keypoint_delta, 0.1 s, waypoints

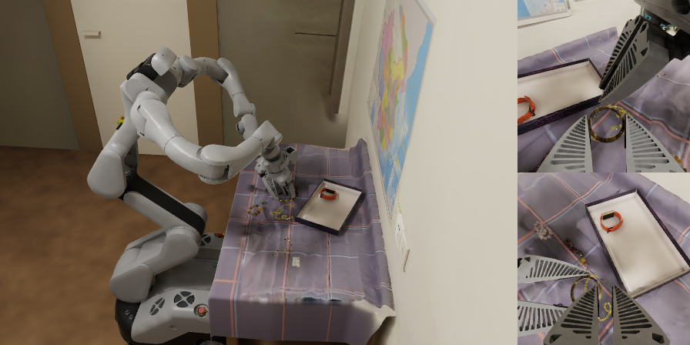R 126 1152 1529, 31 92 24, 62 0 -78, 24. L 99 1181 1566, 45 67 -59, -80 0 -61, 60. Camera 1255, 0 56 83, 100 0 0

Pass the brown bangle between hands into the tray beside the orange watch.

R496505502502500496496500504 L503499496509501505497500501
